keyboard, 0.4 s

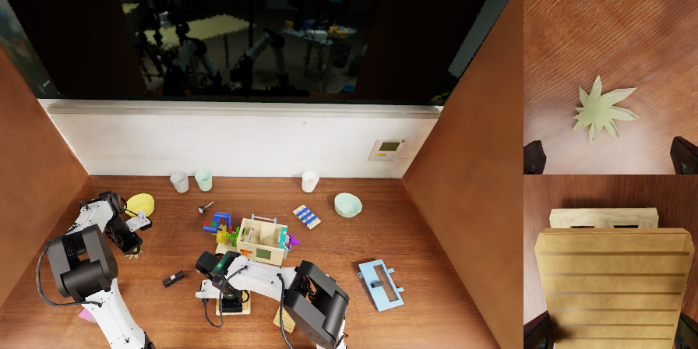R -70 833 235, 0 100 1, -3 -1 100, 65. L -464 829 409, 0 100 -1, 80 0 -61, 75. Camera 886, 2 73 69, 100 -3 0

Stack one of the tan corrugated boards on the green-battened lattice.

R> f1 x5 L> x1
